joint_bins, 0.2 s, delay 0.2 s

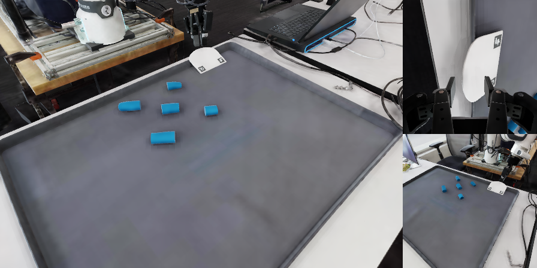R joints 19 5 24 -160 -83 151 35, 280 210 57, 41 -21 -89, 91 -1 42, 41. Camera 926 -347 478, -53 46 -71, 65 76 1

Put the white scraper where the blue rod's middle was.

127 133 126 131 120 127 134 121
